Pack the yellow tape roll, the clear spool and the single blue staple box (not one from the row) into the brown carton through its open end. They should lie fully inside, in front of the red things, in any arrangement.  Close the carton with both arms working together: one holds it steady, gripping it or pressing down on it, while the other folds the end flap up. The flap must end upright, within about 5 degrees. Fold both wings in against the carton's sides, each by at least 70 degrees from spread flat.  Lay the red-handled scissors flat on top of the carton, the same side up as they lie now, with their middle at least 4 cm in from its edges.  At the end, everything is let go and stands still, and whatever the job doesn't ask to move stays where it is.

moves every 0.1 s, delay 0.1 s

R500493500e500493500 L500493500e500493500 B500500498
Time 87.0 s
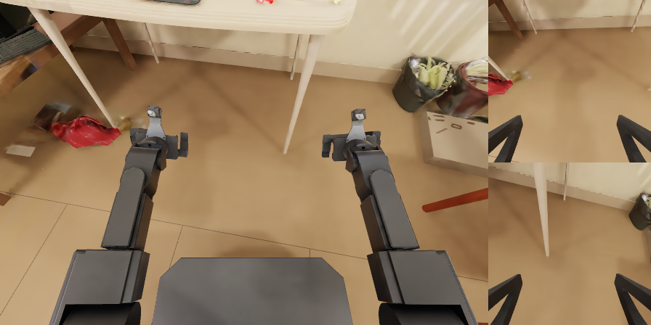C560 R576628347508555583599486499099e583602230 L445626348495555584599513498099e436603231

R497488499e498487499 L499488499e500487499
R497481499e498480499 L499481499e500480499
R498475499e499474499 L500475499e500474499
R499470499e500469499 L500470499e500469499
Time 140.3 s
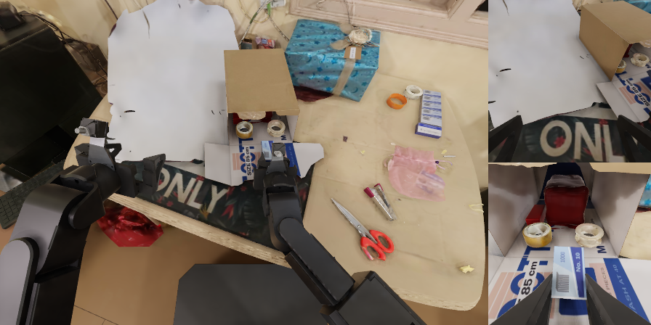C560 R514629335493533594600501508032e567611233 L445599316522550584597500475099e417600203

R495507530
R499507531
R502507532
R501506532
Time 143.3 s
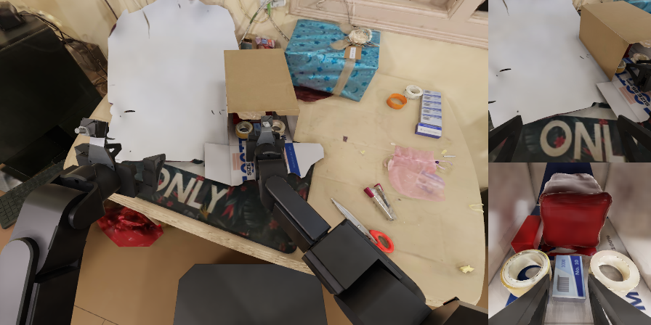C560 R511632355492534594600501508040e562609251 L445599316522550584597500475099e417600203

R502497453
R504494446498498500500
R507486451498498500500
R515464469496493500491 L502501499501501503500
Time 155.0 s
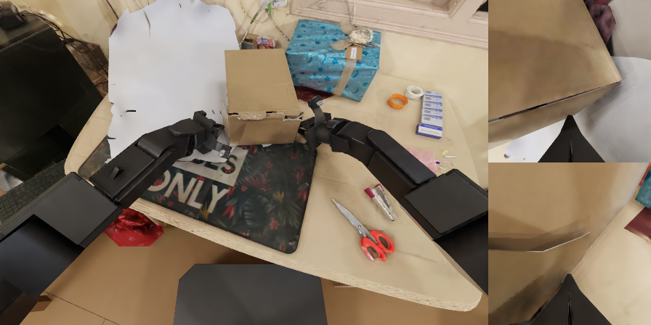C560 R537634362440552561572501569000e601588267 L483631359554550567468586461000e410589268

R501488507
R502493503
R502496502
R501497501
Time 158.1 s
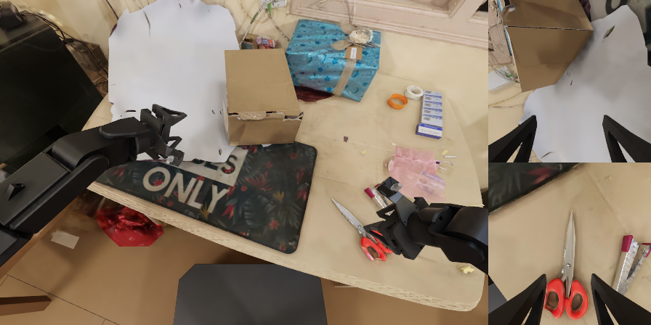C560 R570625285473590534577499564047e637559217 L459613344554551567467586461069e386575252

R502508498
R500505497
R500504497
R500504497
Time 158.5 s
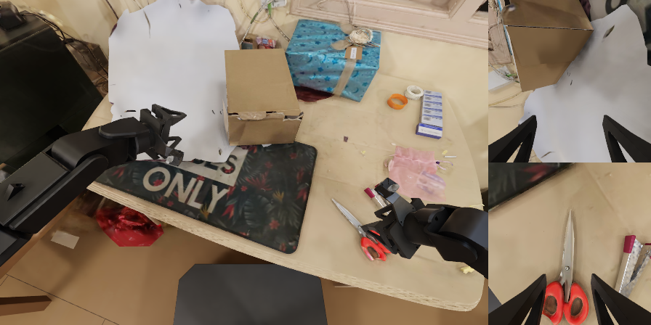C560 R570627286473590534577499564047e636561217 L458613344554551567467586461069e386575252

R500503498
R499502498
R500500499
hold
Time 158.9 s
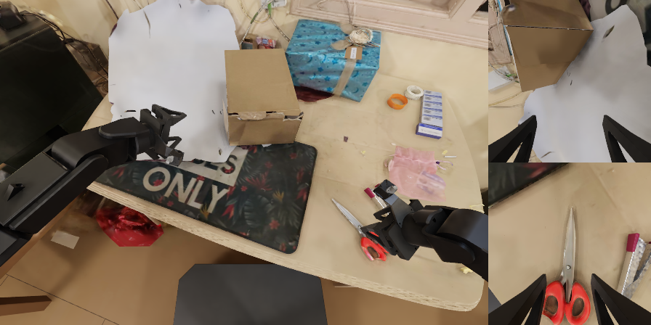C560 R570628285474591533577499564047e636561217 L458613344554551567467586461069e386575252

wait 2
R500503500
R499508500
R498515500500502499500
R496519501500503500500
R495519502
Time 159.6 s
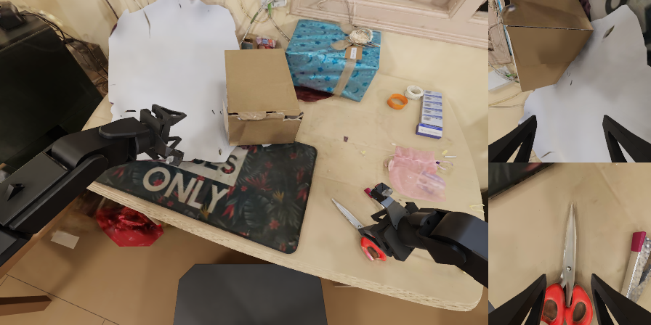C560 R570632285474591533578499563047e635564217 L458613344554551567467586461069e386575252

R498518503
R500514503
R499511502
R499506501
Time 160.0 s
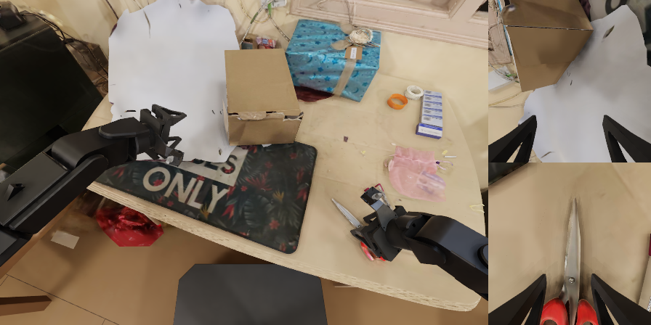C560 R569639286474591533579499562047e632568217 L458613344554551567467586461069e386575252

R500501502
R500499502
hold
hold
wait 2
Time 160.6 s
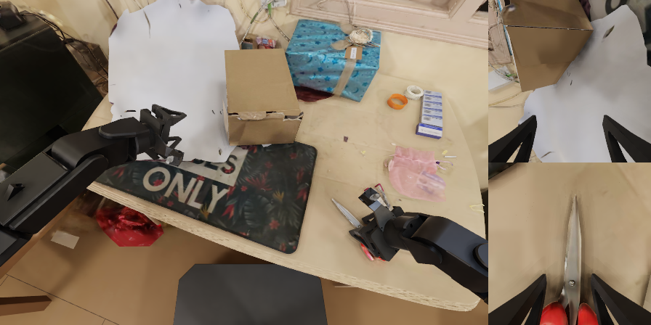C560 R569640286475591533579499562047e631569217 L458613344554551567467586461069e386575252

hold
hold
hold
R499499500500500500460
R500499500500500500460
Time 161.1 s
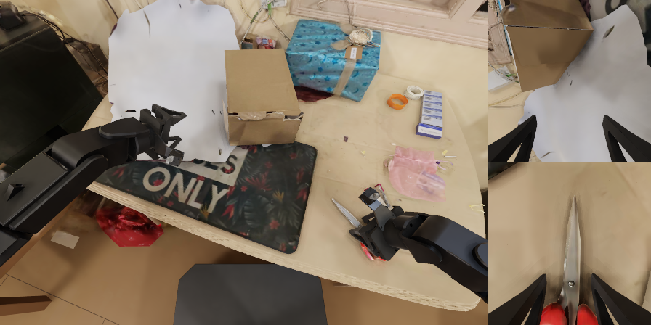C560 R569640286474591534578499562041e631569217 L458613344554551567467586461069e386575252

R500499500500500500466
R501499500500500500481
R501499500500500500481
R501499500500500500481
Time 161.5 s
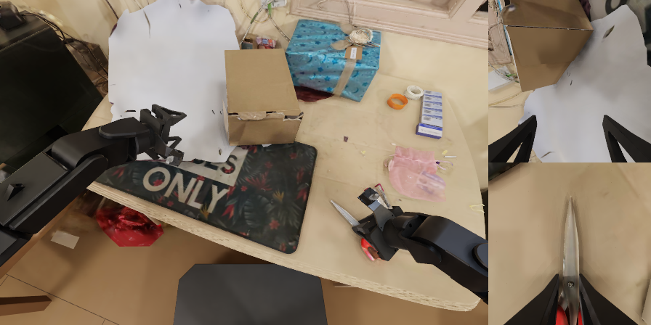C560 R568640286474591533578499562020e632569217 L458613344554551567467586461069e386575252

R501493500
R501487500
R500470499
R500454499
R502440500502494499490
R499435497501489499490
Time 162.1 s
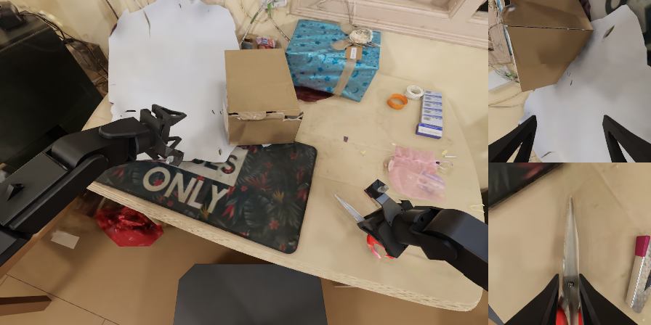C560 R568629286474591533579500561020e634564218 L458613344554551567467586461069e386575252

R498430500502486500490
R497426505503484500490
R492435519504485498490
R485446529505486498490
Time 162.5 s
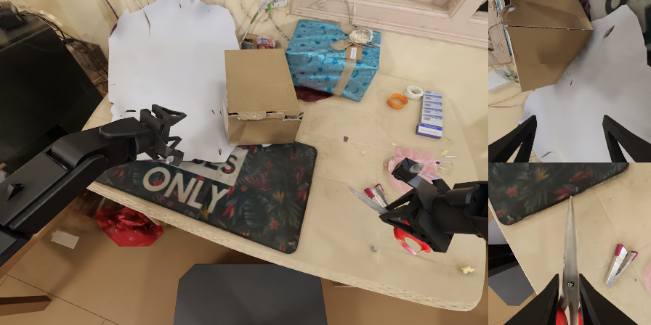C560 R568605285470592525567502574020e641551224 L458613344554551567467586461069e386575252

R469463543504492502490
R462478550502497502490
R454489558501499505490
R458496558e467525571
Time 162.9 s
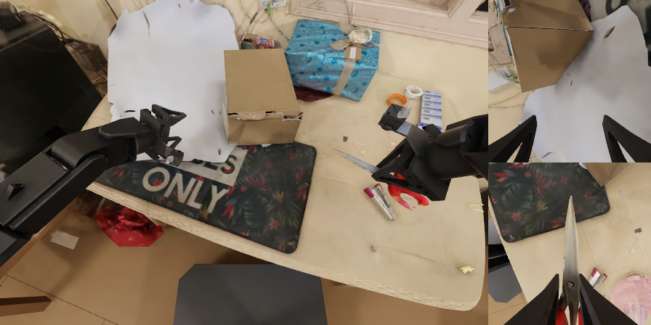C560 R557592302468591525559498581020e635561242 L458613344554551567467586461069e386575252

R462500558e469508569
R465500557
R462501558
R458502558e461494558
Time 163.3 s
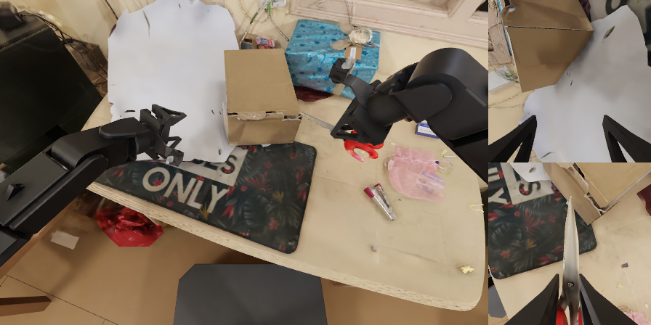C560 R542591325467591526559499581020e621567268 L458613344554551567467586461069e386575252

R462501558499500500490e465482556
R467500559
R464501559
R460504557498500500490e455477546
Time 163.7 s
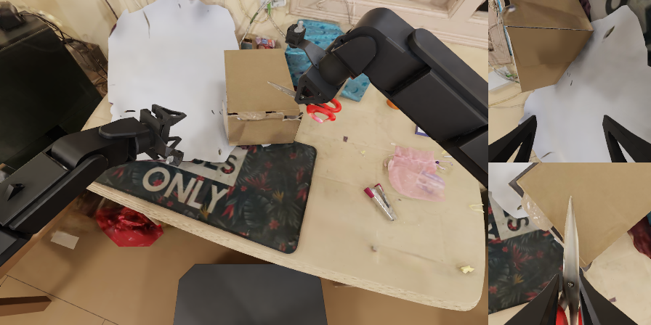C560 R527590347466590526558499581020e606564289 L458613344554551567467586461069e386575252

R465503557e457470543
R472501555
R477506543
R481511532498501499490
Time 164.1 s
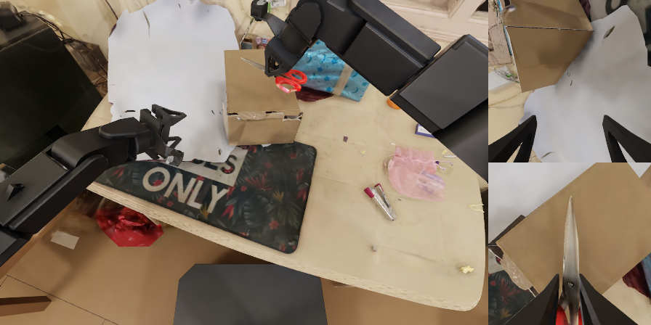C560 R512590368465590526557499582020e589555304 L458613344554551567467586461069e386575252

R492516520
R498516514
R500517506e494495503
R499517503e496497502
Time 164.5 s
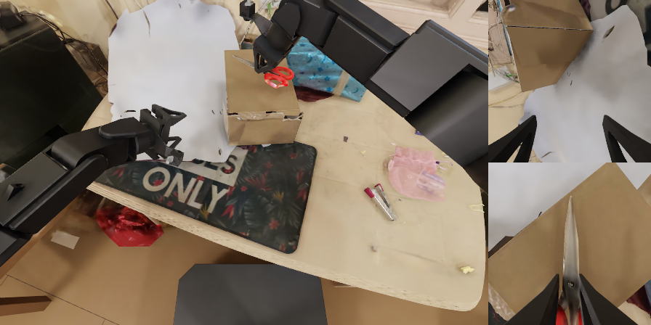C560 R508595376466591525558499581020e581553309 L458613344554551567467586461069e386575252

R499516500
R499516500
R498518498
R498519496
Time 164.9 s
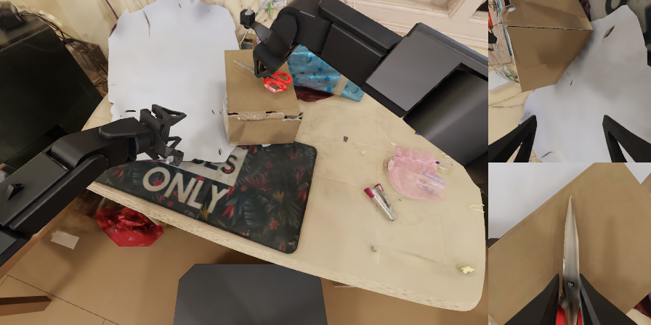C560 R508600378466590526558498581020e580553309 L458613344554551567467586461069e386575252

R499516494
R499511494
R498506496
R498504496
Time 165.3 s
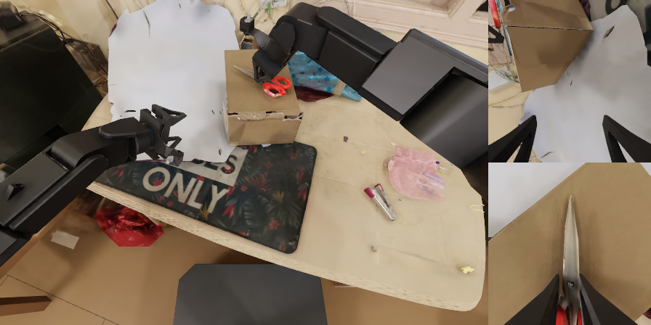C560 R508603377466591525558499581020e579554309 L458613344554551567467586461069e386575252

R498504496
R498504496
R498503497
hold
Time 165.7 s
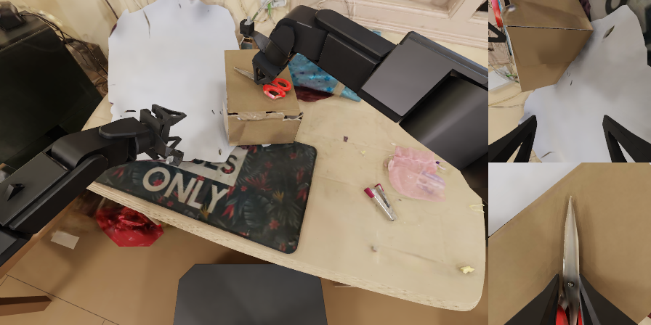C560 R508604377466591525558499581020e579554309 L458613344554551567467586461069e386575252

hold
hold
hold
R500499500500500500523
R500499500500500500523
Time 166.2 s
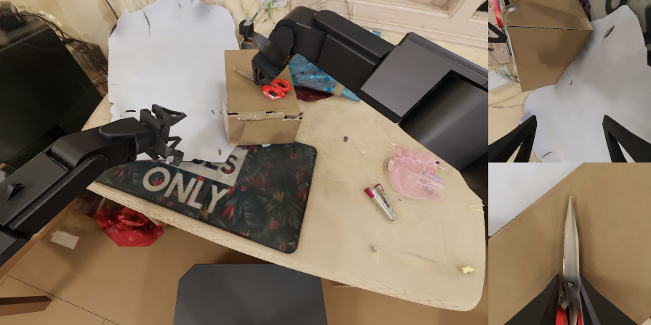C560 R508604377466591525558500581020e579554309 L458613344554551567467586461069e386575252

R500499500500500500521
R500499500500500500505
hold
hold
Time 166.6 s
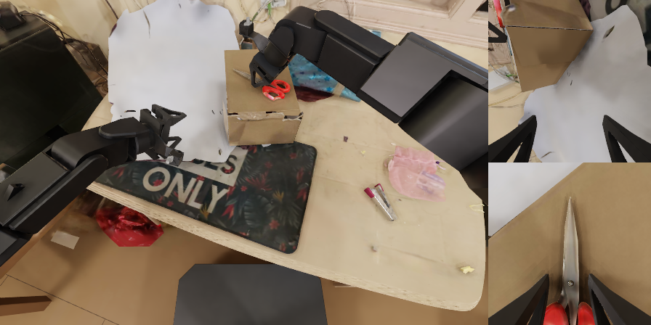C560 R508604377466591525558500581041e579554309 L458613344554551567467586461069e386575252

hold
R500493500
R500487500
R500472500
R502460501
R514454499503500502506
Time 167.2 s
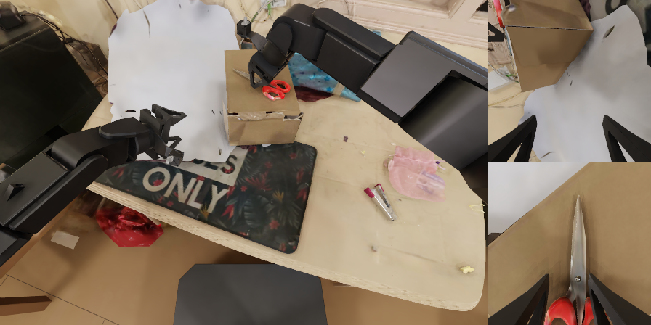C560 R507602374468592522557501582041e580554309 L458613344554551567467586461069e386575252

R527457495503501502506
R548471485502502501511
R555478479502501501509
R556482472501500501513e558489473
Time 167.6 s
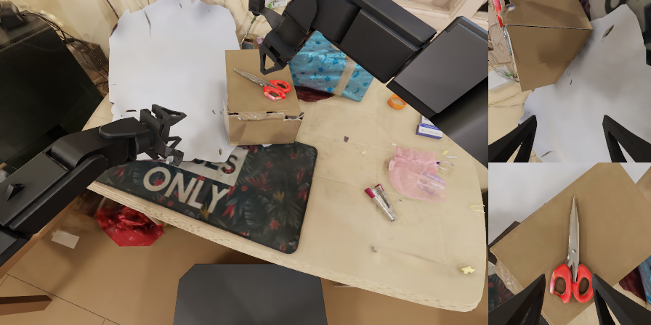C560 R516588370466591524557499582051e590551306 L458613344554551567467586461069e386575252

R554485470500501500509e556485471
R551484473501500498511
R544483475501500500508
R531488482501500501507
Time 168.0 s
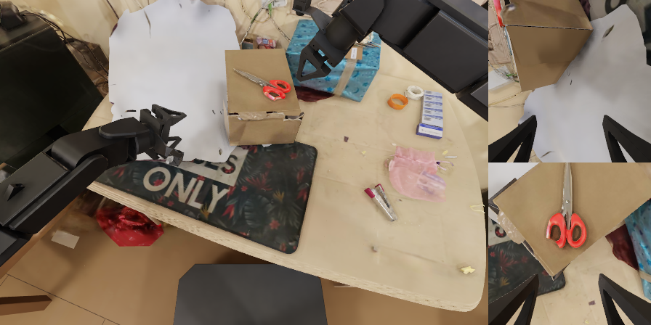C560 R535583359466591524557499582065e609547296 L458613344554551567467586461069e386575252

R523492488e523483485
R512495495e512484494
R511496499
R506493503
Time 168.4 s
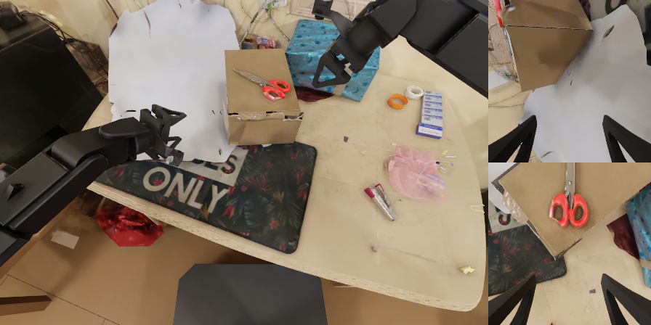C560 R541583354465591523556500583069e616544291 L458613344554551567467586461069e386575252

R506493503
R506493503
R506493503
R505494503
